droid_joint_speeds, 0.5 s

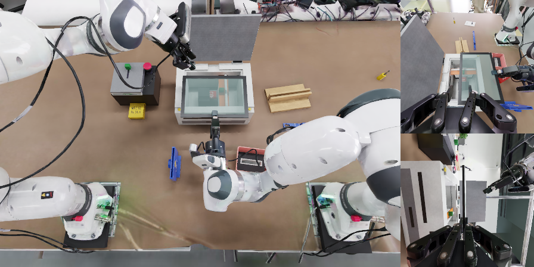R joints 63 34 25 -121 -102 79 62, 312 -7 209, 100 -2 1, -1 -1 100, 6. L joints 5 7 -42 -115 -31 136 74, 472 78 318, -2 -53 -85, -100 2 1, 41. Camera -14 35 938, 32 2 -95, 0 -100 -2

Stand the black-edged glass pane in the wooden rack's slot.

[0.01, 0.00, -0.01, 0.01, 0.01, 0.01, -0.01, 1.00, 0.00, 0.00, 0.00, 0.00, 0.00, 0.00, 0.00, 0.53]
